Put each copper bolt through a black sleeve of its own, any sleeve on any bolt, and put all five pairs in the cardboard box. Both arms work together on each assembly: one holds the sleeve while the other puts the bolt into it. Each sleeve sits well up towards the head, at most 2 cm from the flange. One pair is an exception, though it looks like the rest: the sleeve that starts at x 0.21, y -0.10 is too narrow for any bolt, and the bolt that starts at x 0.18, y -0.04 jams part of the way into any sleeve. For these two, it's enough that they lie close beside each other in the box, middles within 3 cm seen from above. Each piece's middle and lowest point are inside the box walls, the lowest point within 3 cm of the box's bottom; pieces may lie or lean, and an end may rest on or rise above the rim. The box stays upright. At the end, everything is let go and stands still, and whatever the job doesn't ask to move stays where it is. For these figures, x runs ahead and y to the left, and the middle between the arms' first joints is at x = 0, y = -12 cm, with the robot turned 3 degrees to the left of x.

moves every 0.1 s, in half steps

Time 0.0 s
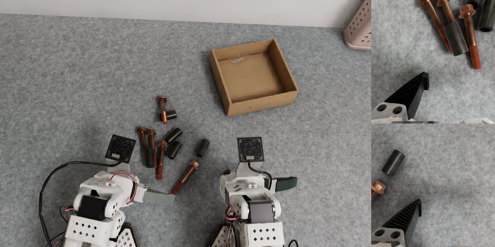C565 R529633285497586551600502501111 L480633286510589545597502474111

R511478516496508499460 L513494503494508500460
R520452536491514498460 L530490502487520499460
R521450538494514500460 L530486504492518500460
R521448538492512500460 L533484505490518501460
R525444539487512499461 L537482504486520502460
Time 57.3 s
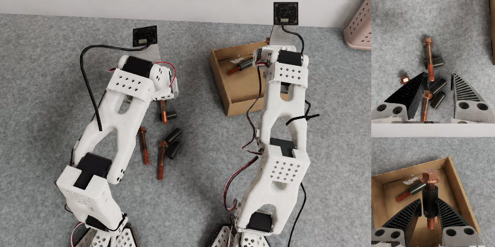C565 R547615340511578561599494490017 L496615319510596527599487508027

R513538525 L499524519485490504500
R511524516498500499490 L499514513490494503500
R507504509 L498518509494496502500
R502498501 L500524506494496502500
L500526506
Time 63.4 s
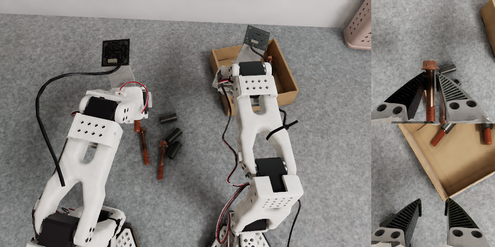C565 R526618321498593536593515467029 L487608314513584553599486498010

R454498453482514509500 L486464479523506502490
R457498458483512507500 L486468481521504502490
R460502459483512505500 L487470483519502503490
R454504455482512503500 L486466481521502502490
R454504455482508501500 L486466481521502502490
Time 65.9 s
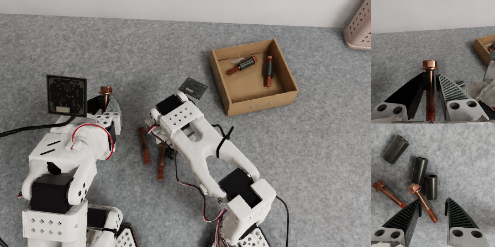C565 R499627296500600502586501449029 L479586302510550586599499489010

hold
hold
hold
R498516499500500500489
R497528497500498500489
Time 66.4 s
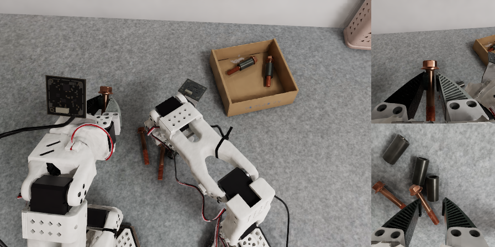C565 R498628296499600503586502448026 L479586302510550586599499489010

R498526494498500499493
R499520498
R500518500
R502516499
R500514500
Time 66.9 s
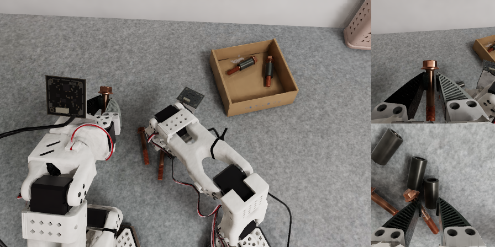C565 R498634296500600502586501449019 L479586302510550586599499489010

R502512501
R502514499
R500514500
R500506500
hold
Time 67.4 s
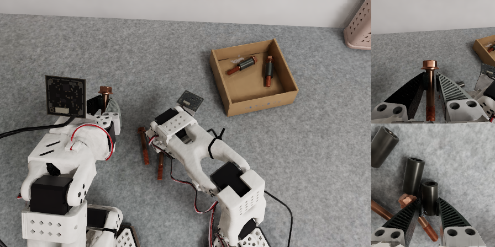C565 R498637296500600502586501449019 L479586302510550586599499489010

hold
hold
hold
R501500502500500500481 L513486503510504491490
R501500502500500500481 L526472505520508482490
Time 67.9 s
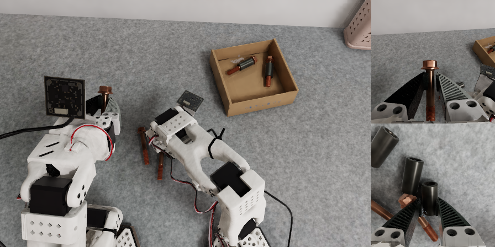C565 R498637296500600502586501449018 L480584302512547588599497488010

R499470502502498501482 L528464505525510478490
R499440502502496501482 L528466503523510479490
R497450505505496503482 L519480501515506486490
R509458504513490509490 L519480501513508486490
R525454499515484510490 L524474504517510481490
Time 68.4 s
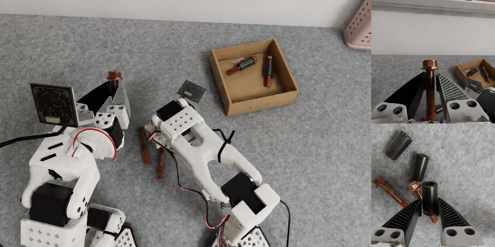C565 R499626295497600506588506454018 L485575303523526594597485481010

R525452499522480511490 L528470503520512476490
R523456502526476511490 L528470503520512476490
R525458499527476509490 L528474505516512477490
R526460497524478506490 L529482508511514478490
R527458499526478505490 L529482508510514476490
